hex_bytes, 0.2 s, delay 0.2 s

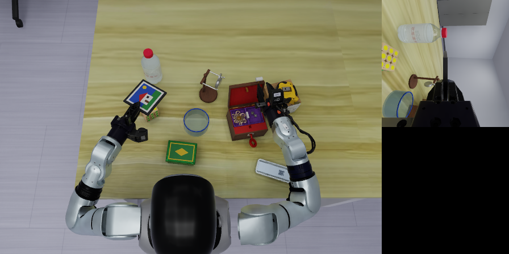R 228 791 425, -18 18 97, -98 0 -18, 23. L -139 783 356, 41 17 89, 8 -98 16, 6. Camera 975, 1 94 35, 100 -2 0

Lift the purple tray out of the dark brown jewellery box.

9008577BD7FF9B0843BF5800800800800800800FFF
